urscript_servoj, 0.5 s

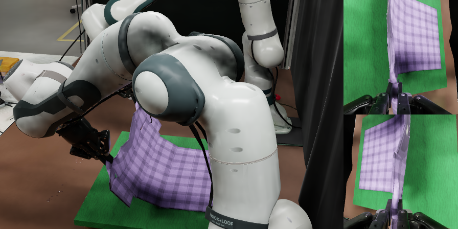R joints 20 15 8 -106 26 98 -71, 403 -186 240, -52 26 -81, 85 6 -53, 12. L joints -39 14 10 -107 -31 99 69, 398 169 242, -50 -27 -82, -85 2 52, 11. Camera 37 1113 923, 17 -86 -48, -98 -19 0
servoj([0.3422, 0.2661, 0.1317, -1.8535, 0.4541, 1.7067, -1.2478]) # right
rq_move(221) # right
servoj([-0.6775, 0.2445, 0.1725, -1.8751, -0.5354, 1.7237, 1.2125]) # left
rq_move(222) # left

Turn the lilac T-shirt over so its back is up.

servoj([0.3223, 0.4726, 0.1224, -1.6847, 0.4629, 1.6311, -1.2316]) # right
rq_move(255) # right
servoj([-0.6212, 0.4539, 0.1727, -1.7077, -0.5911, 1.6255, 1.2327]) # left
rq_move(255) # left
